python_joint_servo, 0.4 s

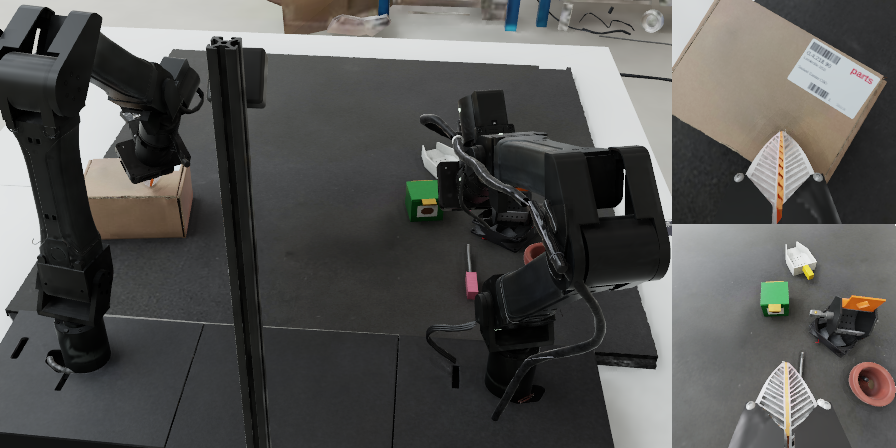R joints 19 52 27 -21 4 4, 271 -225 152, 70 10 -71, 14 -99 0, 0. L joints -10 93 52 -29 -23 -46, 347 284 104, 39 32 -86, 63 -78 0, 0. Camera -727 -118 813, 81 7 -59, 8 -100 0
right.servo_j([0.327, 0.904, 0.473, -0.363, 0.073, 0.064])
right.gripper.move(0.000)
left.servo_j([-0.166, 1.615, 0.913, -0.498, -0.399, -0.798])
left.gripper.move(0.000)

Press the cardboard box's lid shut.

right.gripper.move(0.040)
left.servo_j([-0.167, 1.570, 0.963, -0.577, -0.399, -0.794])
